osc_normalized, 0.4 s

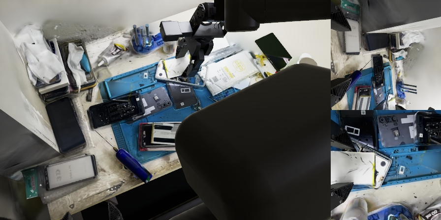R 483 -128 26, 4 30 -95, 99 -15 -1, 62. L 163 236 170, 85 -14 -50, -17 -99 0, 85. Camera 64 102 862, 33 -14 -93, -39 -92 0

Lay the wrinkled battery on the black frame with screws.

[-0.001, 0.001, 0.160, -0.001, 0.001, 0.001, 0.20, 0.000, 0.000, 0.000, 0.000, 0.000, 0.000, -0.58]
